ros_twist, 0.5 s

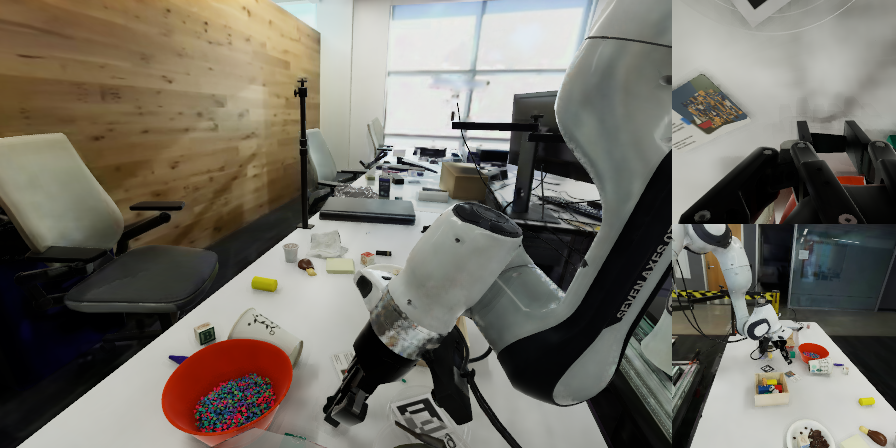R 540 241 24, 45 1 -89, -2 100 0, 31. Camera 441 585 430, 28 -90 -33, -95 -30 1

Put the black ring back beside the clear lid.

twist: {linear: {x: -0.001, y: 0.001, z: 0.000}, angular: {x: 0.00, y: 0.00, z: -0.01}}
gripper: {position: 0.054}
